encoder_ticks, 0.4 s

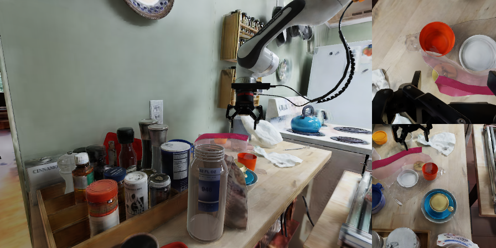R joints -27 2 30 -133 21 121 46, 449 93 147, -21 31 -93, 84 55 -1, 87. Camera 64 763 315, 73 -65 -20, -67 -75 2
1739,2069,2393,537,2290,3425,2575,87

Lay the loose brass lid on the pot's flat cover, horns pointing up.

1684,2218,2340,666,2309,3321,2505,88
